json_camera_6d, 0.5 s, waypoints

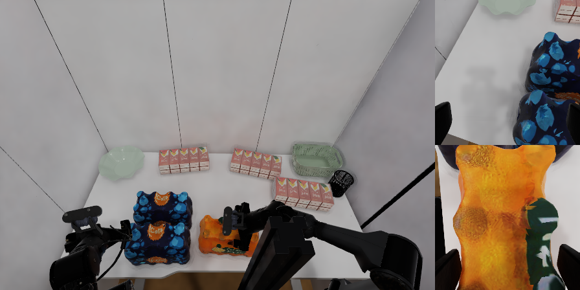R 51 287 746, -47 47 75, 9 -82 57, 81. L -315 238 621, -24 3 97, 96 -17 24, 100. Camera 891, 3 -70 -72
{"right": {"position": [0.051, 0.287, 0.746], "rotation": [-0.876, -0.339, -0.343, 0.093, -0.817, 0.569], "gripper": 0.081}, "left": {"position": [-0.315, 0.238, 0.621], "rotation": [-0.175, -0.984, -0.008, 0.955, -0.172, 0.240], "gripper": 0.100}}

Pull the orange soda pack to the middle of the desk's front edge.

{"right": {"position": [0.028, 0.305, 0.736], "rotation": [-0.916, -0.270, -0.298, 0.049, -0.811, 0.583], "gripper": 0.041}, "left": {"position": [-0.315, 0.238, 0.621], "rotation": [-0.175, -0.985, -0.008, 0.955, -0.172, 0.241], "gripper": 0.100}}
